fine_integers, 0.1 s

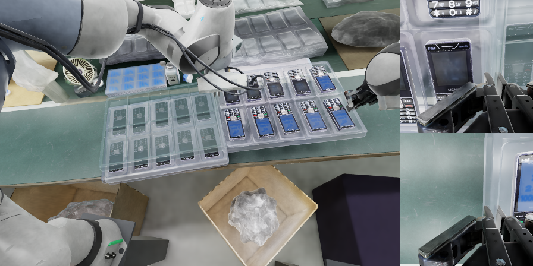R 530 -366 126, 7 2 -100, -24 97 0, 10. L 539 83 131, 9 2 -100, -24 97 0, 10. Camera 74 13 705, 45 16 -88, 17 -98 -9
52990,-36557,12627,-3762,30507,198,984,53889,8349,13132,-3726,30237,117,963

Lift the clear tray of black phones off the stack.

53817,-41517,12671,-3492,30362,201,0,55915,3502,12678,-3531,30352,230,0
